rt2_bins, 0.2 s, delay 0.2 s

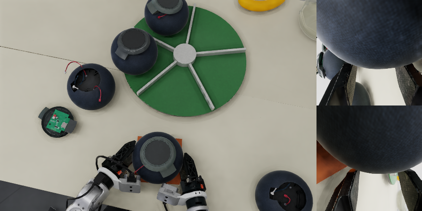R 268 -69 46, 87 37 -33, 37 -3 93, 42. L 273 76 46, 86 -39 -33, -37 -2 -93, 42. Camera 140 -23 842, 32 7 -95, 21 -98 0

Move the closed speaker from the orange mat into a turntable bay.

0 128 128 142 127 128 129 124 127 128 142 129 129 128 126
